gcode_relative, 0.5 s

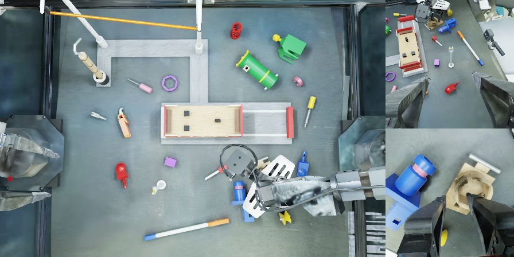R -78 -163 41, -1 -1 -100, 80 -60 0, 26. L -40 266 320, -17 -80 -58, -98 20 0, 58. Camera -3 4 857, 8 2 -100, 1 -100 -2

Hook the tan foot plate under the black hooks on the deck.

T1 G91 G1 X0.0 Y-0.2 Z-9.8 A0.0 B0.0 C0.0 S25.2
